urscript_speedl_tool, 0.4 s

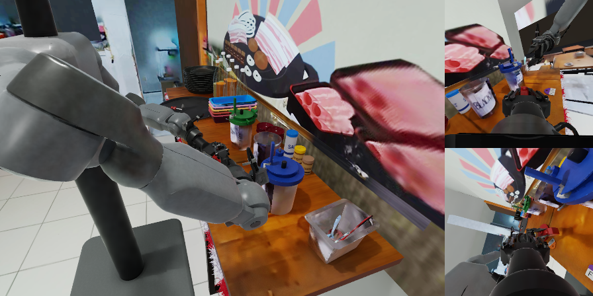R -13 395 626, -21 13 97, 32 95 -6, 41. L 16 493 657, 71 27 -64, -70 24 -67, 26. Camera 590, 0 53 85, 100 1 0

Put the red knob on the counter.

speedl(in_tool([0.001, -0.001, 0.000, 0.00, 0.00, 0.00]), a=5) # right
rq_move(137) # right
speedl(in_tool([-0.067, 0.019, 0.070, -0.16, -0.17, -0.52]), a=5) # left
rq_move(255) # left
